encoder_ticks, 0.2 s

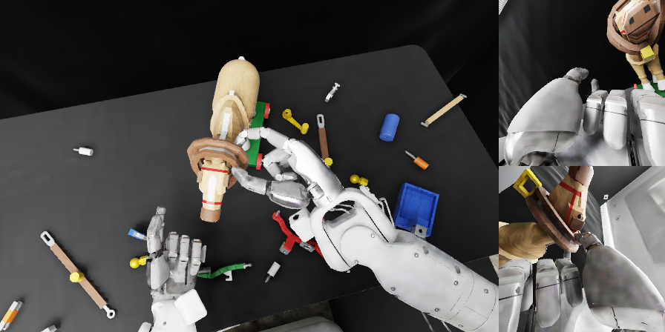R joints 26 -33 43 104 -84 -26 0, 444 17 256, 29 96 -6, -96 28 -7, 27, tips -40 -83 194, -38 -119 195, -18 -80 94, 2 -81 88, 23 -81 82. L joints -7 -24 66 102 -2 -3 19, 405 167 166, 75 -22 62, 60 -17 -78, 19, tips -38 85 192, -37 111 193, -17 77 97, 3 78 91, 24 78 85. Camera 265 36 727, 33 -7 -94, -21 -98 0
2344,1673,2542,3233,1096,1752,2053,27,-40,-83,194,-38,-119,195,-18,-80,94,2,-81,88,23,-81,82,1964,1778,2796,3212,2022,2009,2269,19,-38,85,192,-37,111,193,-17,77,97,3,78,91,24,78,85

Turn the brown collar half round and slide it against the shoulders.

2342,1676,2553,3230,1139,1772,2032,0,-40,-83,194,-38,-120,195,-18,-80,94,2,-81,88,23,-81,82,1964,1778,2796,3212,2022,2009,2269,21,-38,86,192,-37,110,192,-17,77,97,3,78,91,24,78,85
